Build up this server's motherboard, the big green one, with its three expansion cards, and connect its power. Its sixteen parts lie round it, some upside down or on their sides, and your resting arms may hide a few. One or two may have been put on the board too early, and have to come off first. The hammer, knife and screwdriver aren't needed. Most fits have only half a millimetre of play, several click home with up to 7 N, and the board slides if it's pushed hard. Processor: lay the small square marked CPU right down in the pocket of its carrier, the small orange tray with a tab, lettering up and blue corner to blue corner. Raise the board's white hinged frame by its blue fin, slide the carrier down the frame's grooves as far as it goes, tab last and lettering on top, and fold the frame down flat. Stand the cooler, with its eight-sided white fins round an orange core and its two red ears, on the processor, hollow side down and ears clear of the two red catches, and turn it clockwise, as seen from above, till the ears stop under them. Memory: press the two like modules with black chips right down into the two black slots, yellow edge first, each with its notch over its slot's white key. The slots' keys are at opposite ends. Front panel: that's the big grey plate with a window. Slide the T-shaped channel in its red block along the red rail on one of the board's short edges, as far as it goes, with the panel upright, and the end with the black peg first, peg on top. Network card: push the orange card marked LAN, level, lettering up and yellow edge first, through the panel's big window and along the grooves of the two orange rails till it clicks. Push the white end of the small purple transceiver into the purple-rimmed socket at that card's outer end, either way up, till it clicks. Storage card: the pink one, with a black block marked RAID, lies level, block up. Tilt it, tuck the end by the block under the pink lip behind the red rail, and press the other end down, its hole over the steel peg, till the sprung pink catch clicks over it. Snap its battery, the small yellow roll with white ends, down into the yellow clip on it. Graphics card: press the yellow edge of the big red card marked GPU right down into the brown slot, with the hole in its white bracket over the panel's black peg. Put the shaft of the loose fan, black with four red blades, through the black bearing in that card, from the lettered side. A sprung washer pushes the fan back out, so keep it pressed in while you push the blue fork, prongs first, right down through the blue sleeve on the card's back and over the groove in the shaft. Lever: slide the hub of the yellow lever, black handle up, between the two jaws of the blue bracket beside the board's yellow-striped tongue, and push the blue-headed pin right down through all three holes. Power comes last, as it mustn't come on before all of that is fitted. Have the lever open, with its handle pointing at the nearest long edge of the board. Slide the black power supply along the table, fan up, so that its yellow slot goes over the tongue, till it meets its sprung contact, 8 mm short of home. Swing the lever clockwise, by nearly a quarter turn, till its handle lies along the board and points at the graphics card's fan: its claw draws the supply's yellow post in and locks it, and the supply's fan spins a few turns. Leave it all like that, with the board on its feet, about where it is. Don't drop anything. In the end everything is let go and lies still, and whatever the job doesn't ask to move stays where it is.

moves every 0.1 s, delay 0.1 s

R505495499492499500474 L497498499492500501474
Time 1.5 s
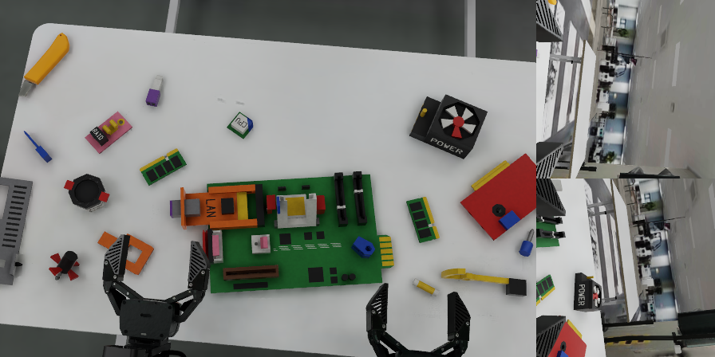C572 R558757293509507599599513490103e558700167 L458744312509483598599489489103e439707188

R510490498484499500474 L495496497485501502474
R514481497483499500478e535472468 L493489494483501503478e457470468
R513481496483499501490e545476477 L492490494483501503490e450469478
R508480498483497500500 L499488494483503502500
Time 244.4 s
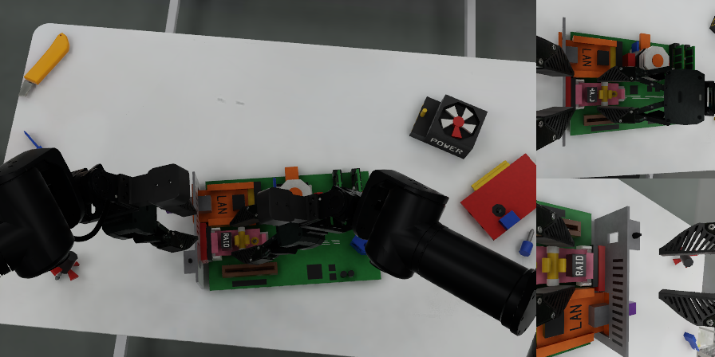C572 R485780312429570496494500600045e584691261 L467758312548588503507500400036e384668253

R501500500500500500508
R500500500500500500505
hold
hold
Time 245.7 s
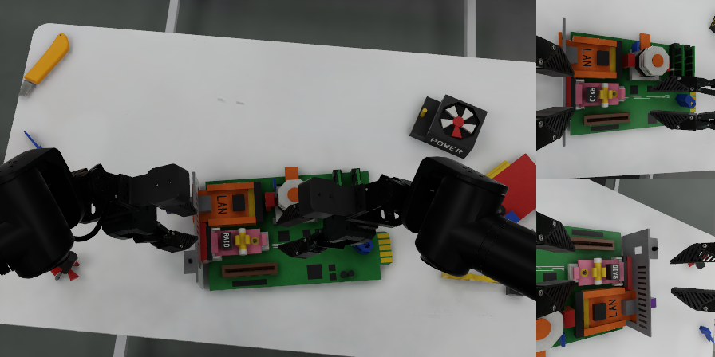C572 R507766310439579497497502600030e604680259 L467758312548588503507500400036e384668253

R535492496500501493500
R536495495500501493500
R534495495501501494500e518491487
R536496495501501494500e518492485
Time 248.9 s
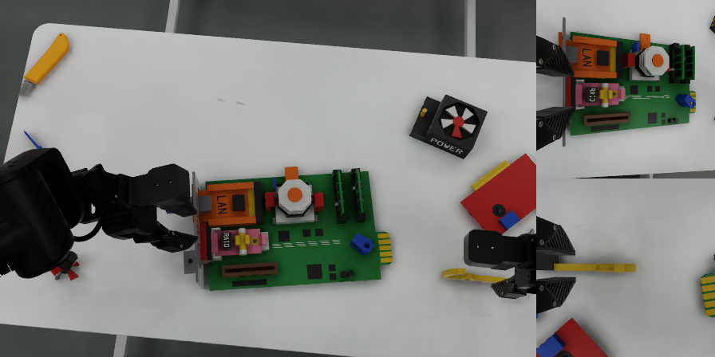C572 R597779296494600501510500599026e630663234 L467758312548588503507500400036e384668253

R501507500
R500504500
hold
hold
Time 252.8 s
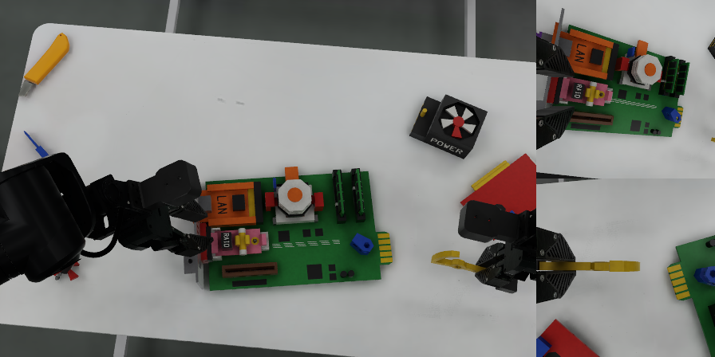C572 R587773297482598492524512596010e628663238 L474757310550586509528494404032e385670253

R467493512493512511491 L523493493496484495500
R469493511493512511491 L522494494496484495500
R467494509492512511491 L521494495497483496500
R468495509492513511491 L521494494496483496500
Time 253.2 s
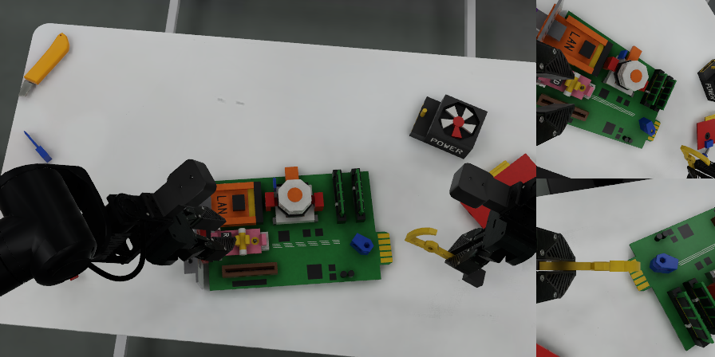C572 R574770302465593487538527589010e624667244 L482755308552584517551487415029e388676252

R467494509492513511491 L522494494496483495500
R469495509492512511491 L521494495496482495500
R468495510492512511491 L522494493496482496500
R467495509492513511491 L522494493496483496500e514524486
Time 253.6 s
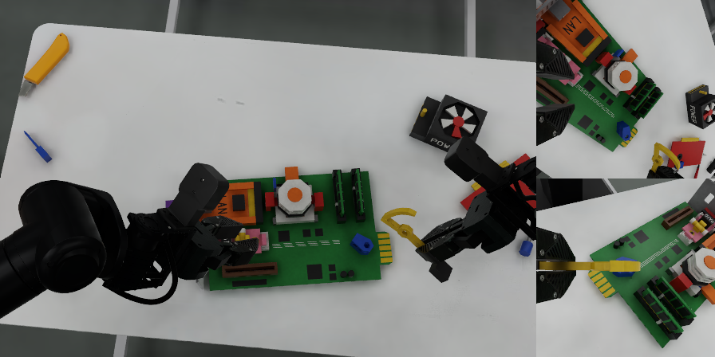C572 R561767305448584484547544577010e619672248 L490753306550582527570479432029e392684249

R467494509492513511491e485518505 L523494492496484495500
R468494509492512511491e484519504 L523494493496483495500
R466494508492513512491 L523494492496483495500
R467495508492513512491 L523494492496483495500
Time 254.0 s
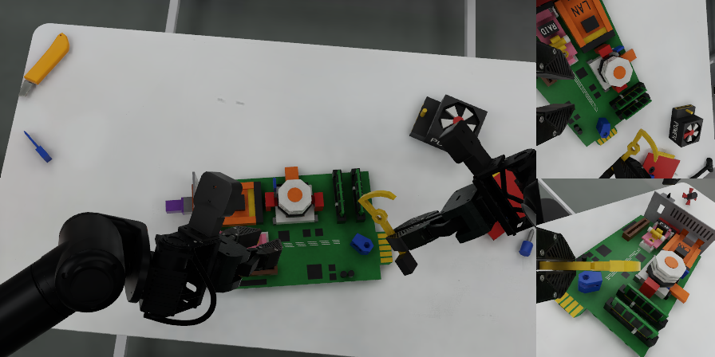C572 R548765309433573486551560562010e613678251 L499750304547581535584472453029e398693243

R468495508491512511491 L522494491496482495500
R468495509491512511491 L523494491495483495500
R468494510492513511491 L524495489495483495500
R482498505495508506491 L515497493498490496500
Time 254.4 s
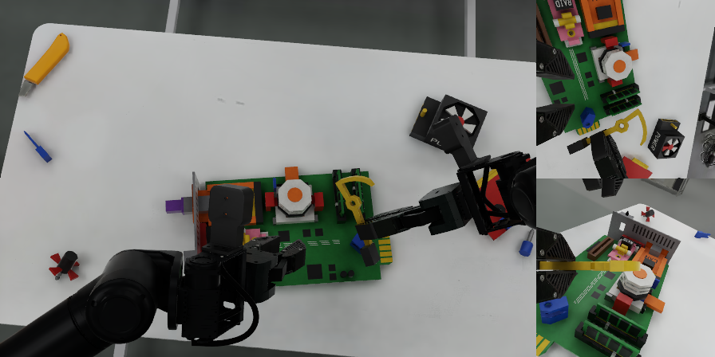C572 R535762313420559491550574544010e607683252 L507748302541581542591465478029e406702237

R484498503496506506491 L514498492498493496500
R480496505495508507491 L511497497497490498500
R479497504495508507491 L515496494497490497500
R488499502497505504491 L510497496499494498500
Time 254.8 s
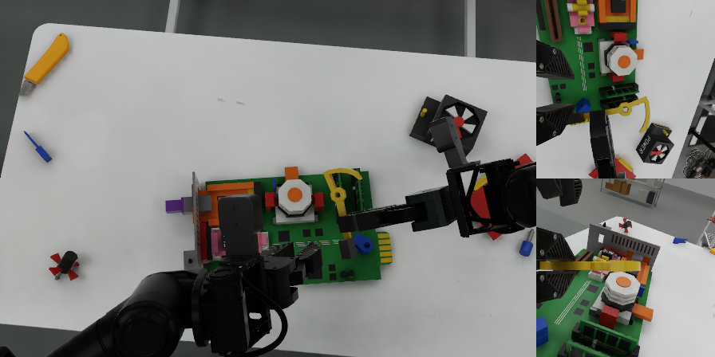C572 R528760315414551496547581534010e604687252 L512747301538580545591460493029e413707232

R490500502497504503491 L504499496
R489499502497504504491
R488498502497503504491
R491499502498503503491
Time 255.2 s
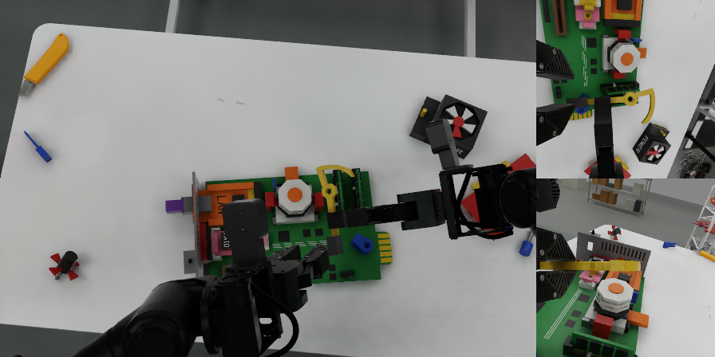C572 R524760316412547499545585528010e602689251 L514747300538580546591459496029e416709230

R491499502498503503491
R491499501498503503491
R491499501498503503491
R493499501498503502491
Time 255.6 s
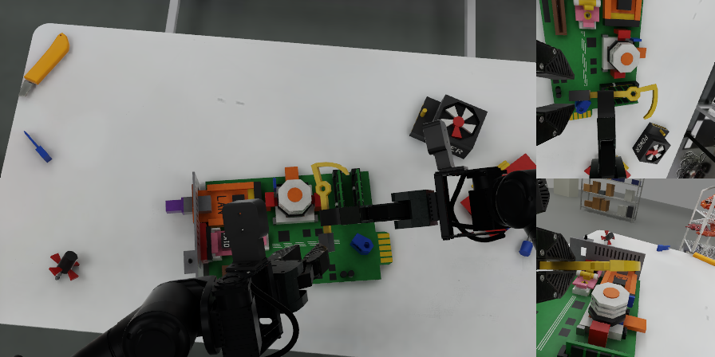C572 R521759317410543502542587524010e600690251 L514747300538580546591459496029e416709230

R496500500
R497500499
R498500499
R498500499
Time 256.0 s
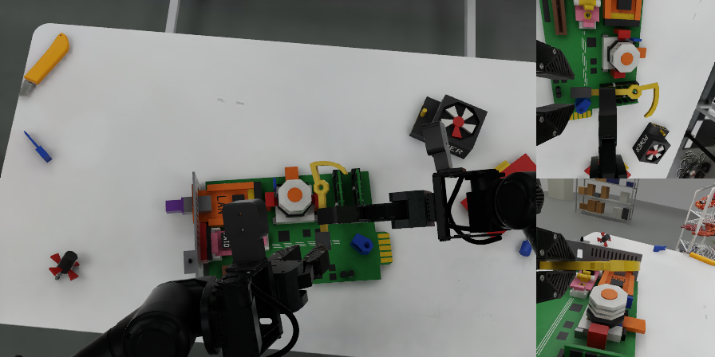C572 R520759317410543503542588521010e600691251 L514747300538580546591459496029e416709230

R497500499
R497500499
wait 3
L506512506
L510521511
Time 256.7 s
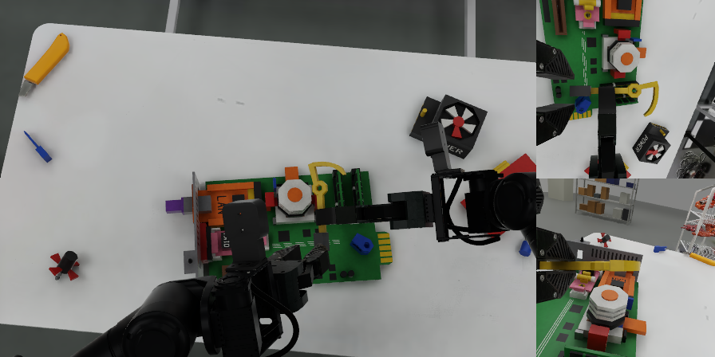C572 R520759317409542503542588521010e599691251 L514747300538580546591459496029e417709230

L509522511
L507517510499499500500
L506514509
L506512508
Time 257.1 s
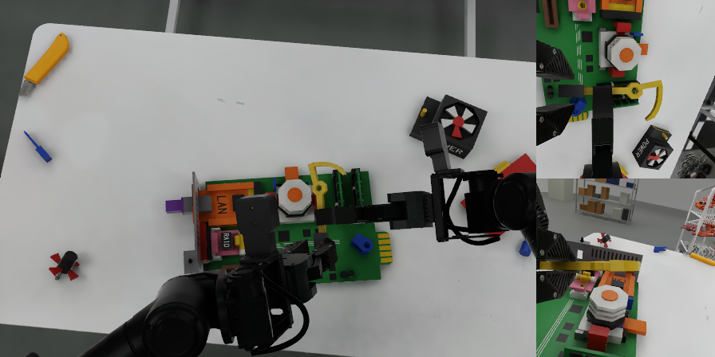C572 R520759317409542503542588521010e599691251 L518755304538580546591459497029e420710231

L505510506
L504508505
L503507505
L502504504
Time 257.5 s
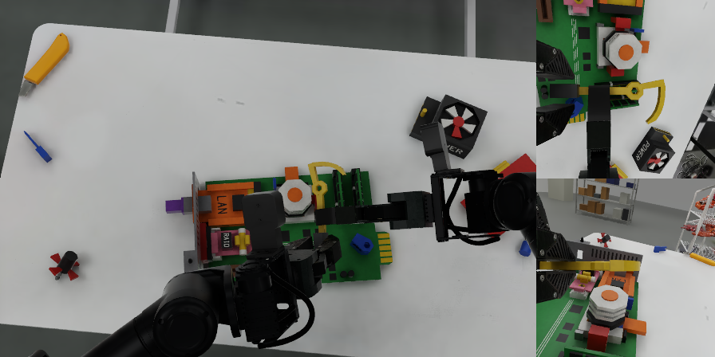C572 R520759317409542503542588521010e599691251 L520758306538580546591459497029e423711233

L502504503
L503506504
L503507504
L502504503
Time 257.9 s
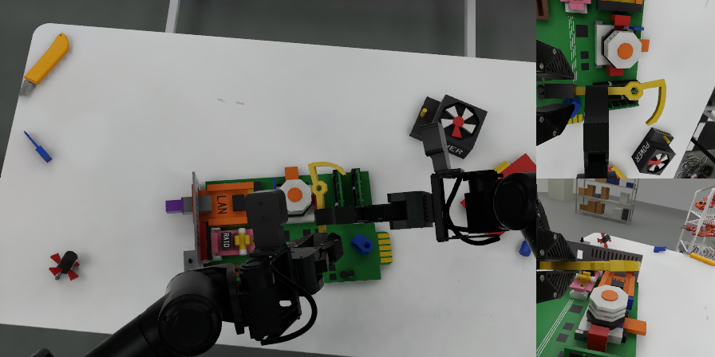C572 R520759317409542503542588521010e599691251 L521760307538580546591459497029e424711233

L501502502
hold
L500500501500500499478
L500500501500500499478
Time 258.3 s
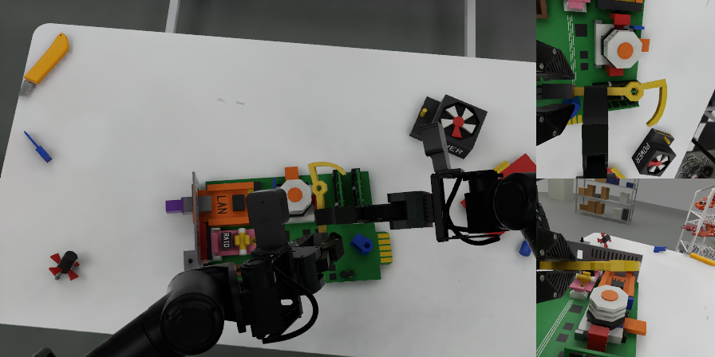C572 R520759317409542503542588521010e599691251 L521761307538580546591459497026e424711233

L499501501500500500485
L500500500500500500492
L500500500500500500492
L500500500500500499492
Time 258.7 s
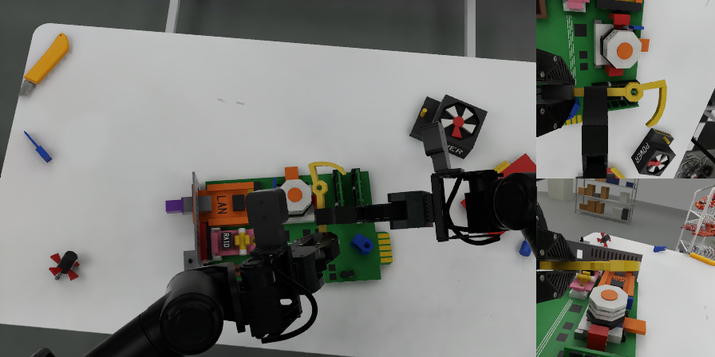C572 R520759317410542503542588521010e599691251 L521761307538580546591459497016e424711233

L500500500
hold
hold
hold
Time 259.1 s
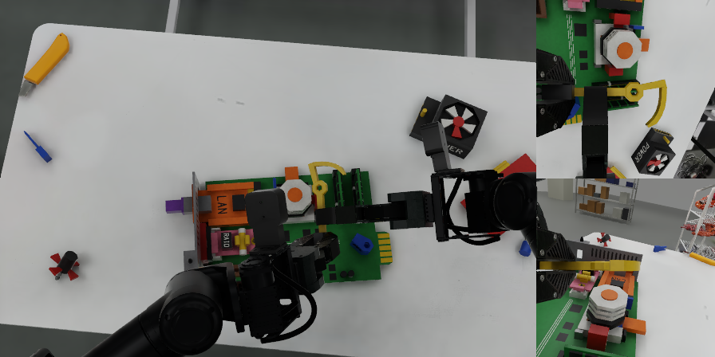C572 R520759317410543503542588521010e599691251 L521761307538580546591458497016e424711233

R500500500500500501514
R500500500500500501512
R500500500500500500510
hold
hold
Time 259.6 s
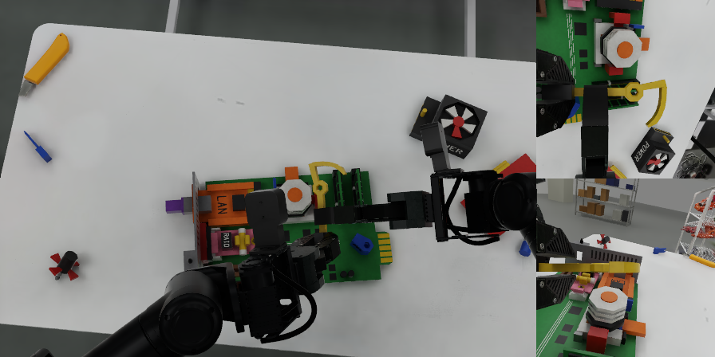C572 R519759317409542503541589521020e600691250 L521761307539580546591458497016e424711233

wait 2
R515494500
R528488499
R524490501
R522488502
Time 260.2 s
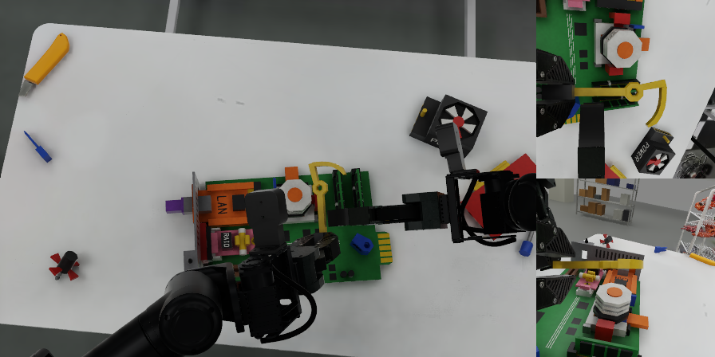C572 R526757316409542503542588521020e603689249 L521761307539580546591458497016e424711233

R527485500
R532486501
R532491500 L512503491498502505490
R533495499 L523506482496504510490
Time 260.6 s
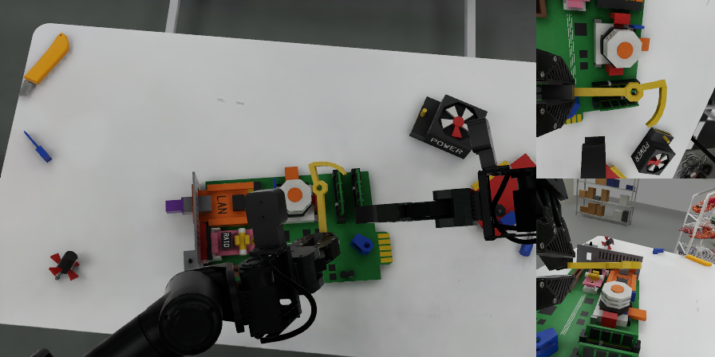C572 R536752316409541503541589521020e609685248 L521762307537581545591460498016e425712234

R534499499 L532505479495505509490
R533500499 L530506479496504509490
R534500499 L530506478496505510490
R535500499 L532505476496505510490
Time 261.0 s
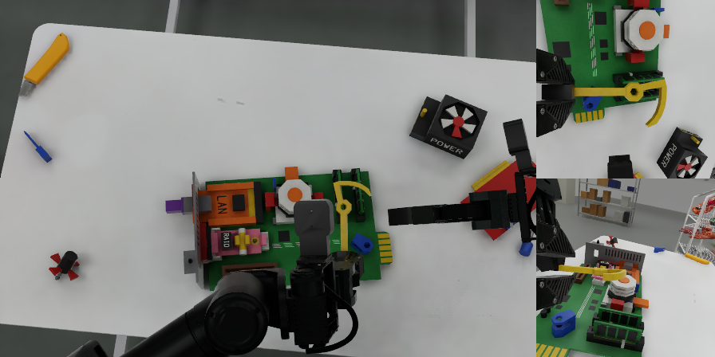C572 R549751314409541503541589521020e613682247 L531764299527588538596473495016e438714237

R536500499 L530507479495505511490e536498519
R537500498 L529511479495505511490e535495522
R534500499 L525510484497505510490
R519500500 L519516486497505510490
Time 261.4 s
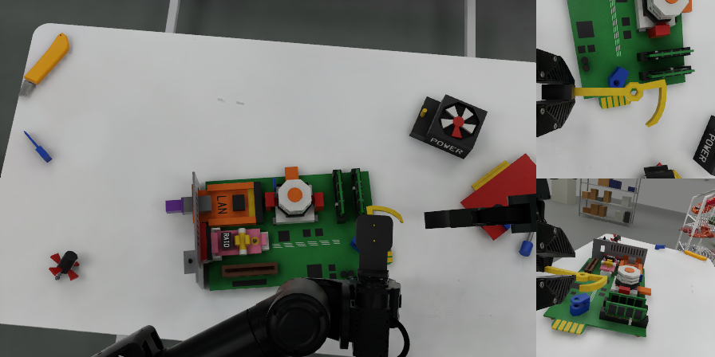C572 R563751313409541503541589521020e616678247 L542768290515594531599488490016e452713243

R506500501 L512521490496504509490
L507522493497503508490e514490525
L505516497498503506490e507487531
L501512501501503504490
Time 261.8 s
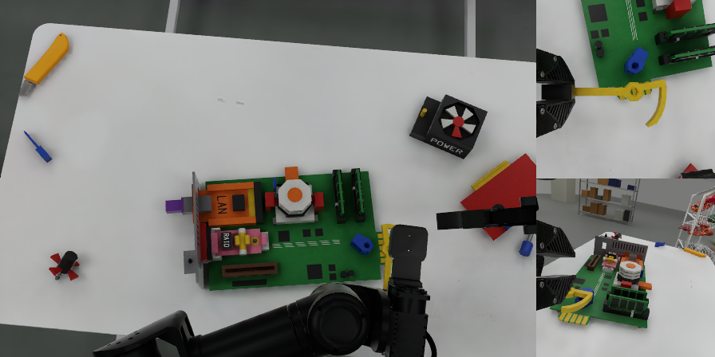C572 R566751313409542503542588521020e616678247 L547775285506597524599498486016e460711248

L497511504
L496511501
L496509501e496496511
L497509501e496495513
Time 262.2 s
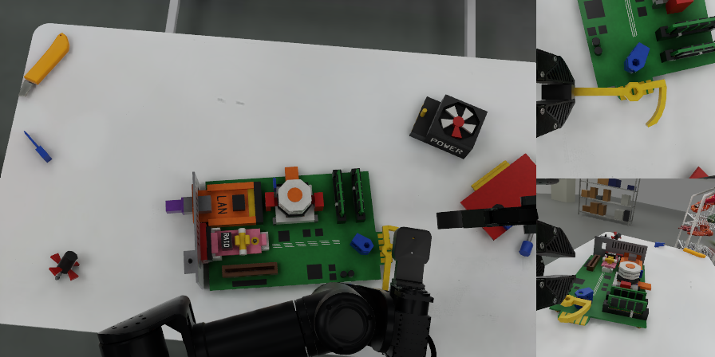C572 R566751313409542503542588521020e616677247 L546779285504597525599500485016e461709253

L496508504
L496508502
L497506501
L499504501e500497507
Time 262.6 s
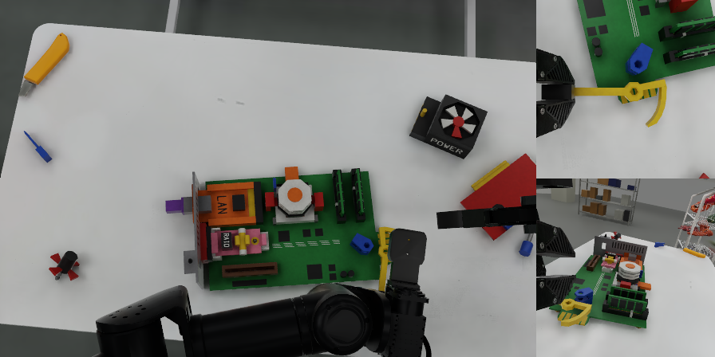C572 R566751313409542503542588521020e616677247 L545782286504597525599500484016e459708256

L500502501e500497507
L499501502
hold
hold
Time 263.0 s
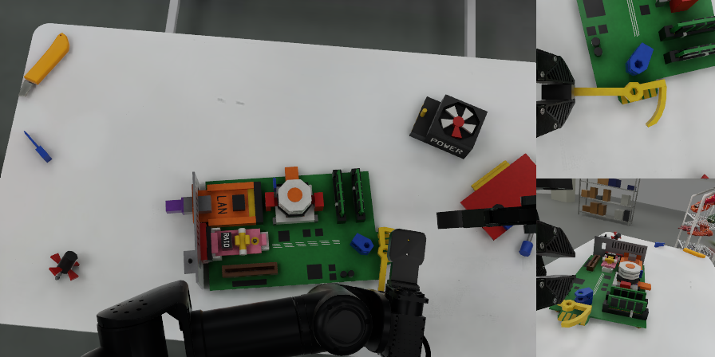C572 R566751313409542503541588521020e616677247 L545782286504597525599500484016e459707257

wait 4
L498499501499500501490
L496499502
L494499503
L493499503
L496498501e494495510
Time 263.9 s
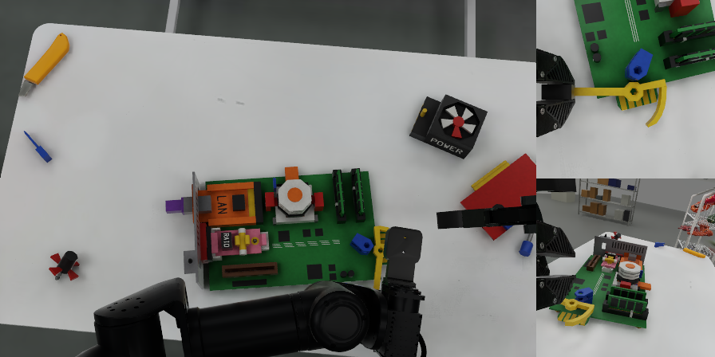C572 R566751313409542503541588521020e616677247 L543783286503597525599501484016e458707258

L496498501e494494512
L493499503
L495500502
L495500501
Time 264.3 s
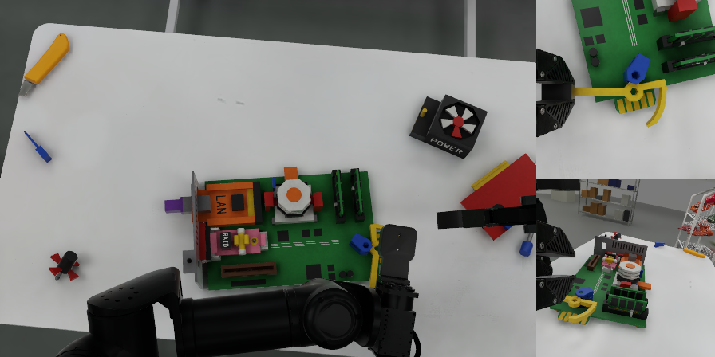C572 R566751313409542503541588521020e616677247 L541782287503597525599501484016e456706261

L494500501
L494500501e494495509
L500500500
L500500500
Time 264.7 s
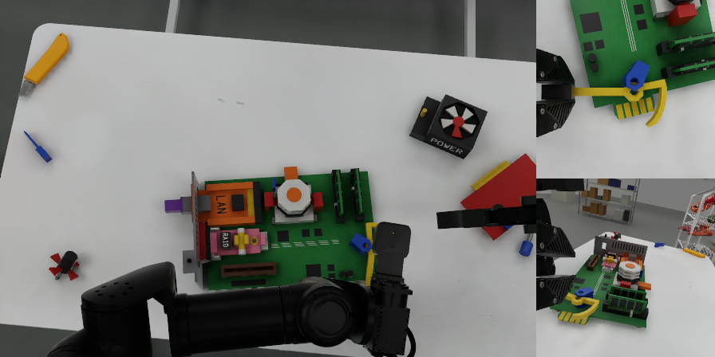C572 R566751313409542503541588521020e616677247 L540782288503597524599501485016e454705262

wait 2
L501500498
L505500497
L508500496
L509500496
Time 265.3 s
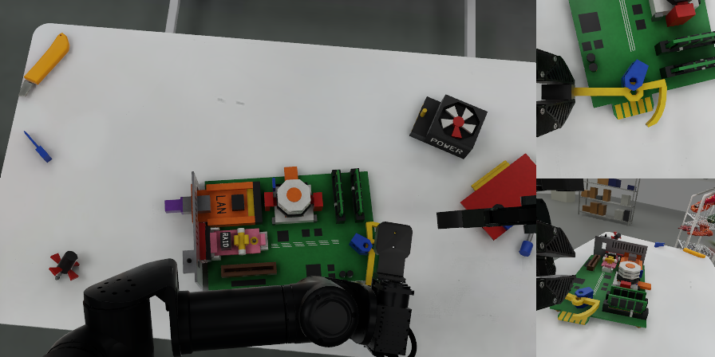C572 R566751313409542503541588521020e616677247 L541782288503597525599501484016e455704263

L506500498
L505500497500499499490e504496506
L506500495e503495507
L506499495
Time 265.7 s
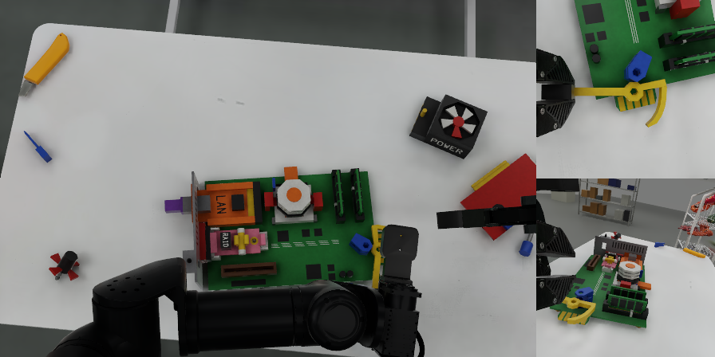C572 R566751313409542503541588521020e616677247 L543783287503597524599500486016e457704264

L506498497
L503499499
hold
hold
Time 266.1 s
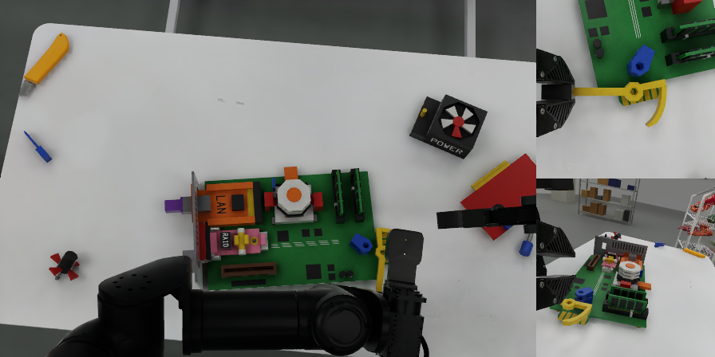C572 R566751313409542503542588521020e616677247 L545782285504597524599500485016e458703265

hold
L499500501
L497500502
L494500503
L493500503
L496499502e496495509
L496499502e496494510
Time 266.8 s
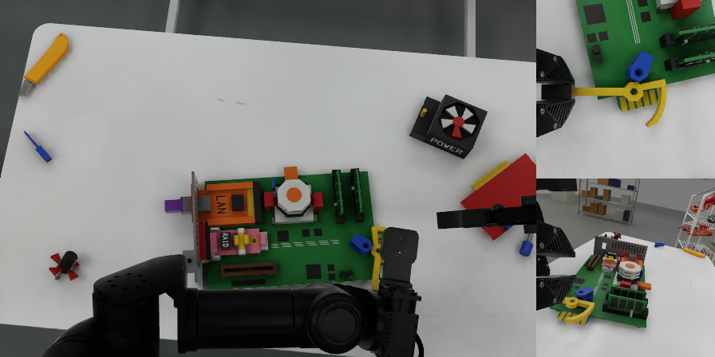C572 R566751313409542503541588521020e616677247 L543782286503597524599500485016e456703265

L493499503
L494500502
L495500501
L494500501
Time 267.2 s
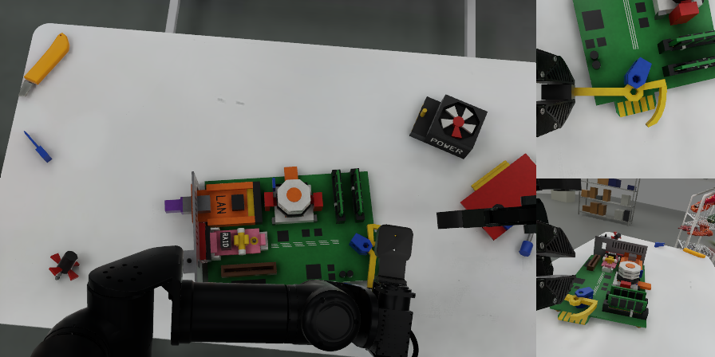C572 R566751313409542503541588521020e616677247 L541782287503597525599500485016e454701268

L495500501
L495500501e496494508
L494500501e495493509
L492500502
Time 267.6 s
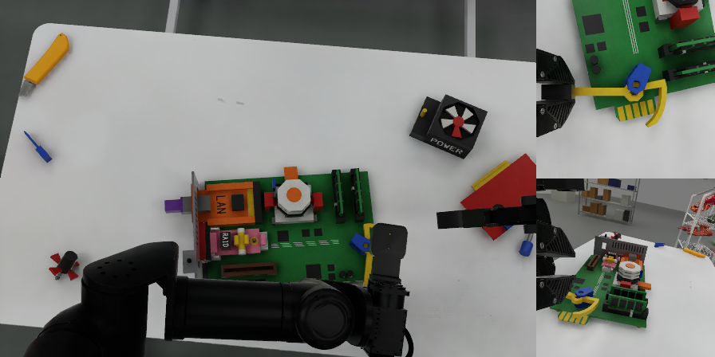C572 R566751313409542503541588521020e616677247 L539782288504597524599500486016e453701269

L494500502
L497500501
hold
hold
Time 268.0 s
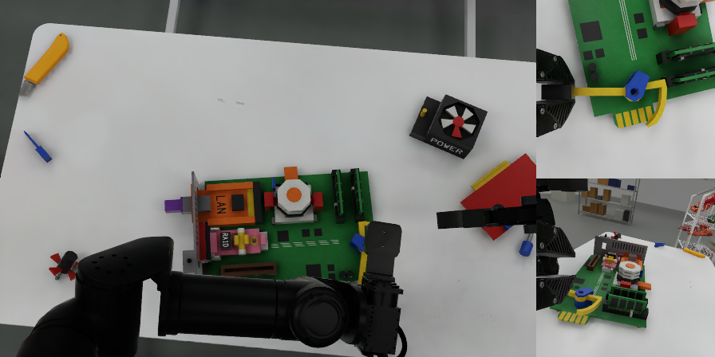C572 R566751313409542503541588521020e616677247 L537782288503597525599500485016e451700270

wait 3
R504502499504494497500 L499500500500501500514
R508504498508487495500 L500500500500501500509
R509504498509485494500 L500488497500500500506
R508506498509485494500 L500475493
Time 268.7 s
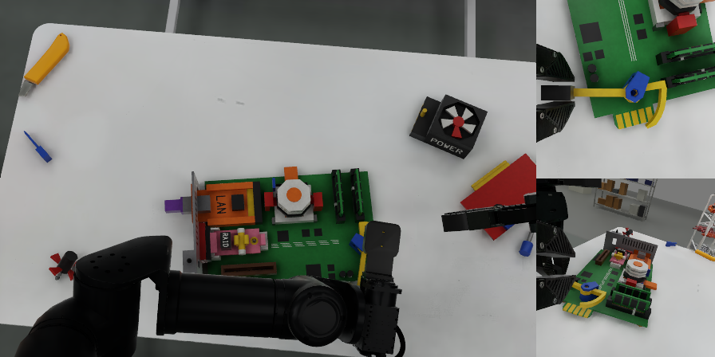C572 R569752313411546496543584533020e616676248 L536782288503597524599501485023e450699271

R507506497508486494513 L501466492
R507505498507487494513 L501463493e496489513
R504503499505491496510 L502473495e499487515
R504503499506490496500 L501487499
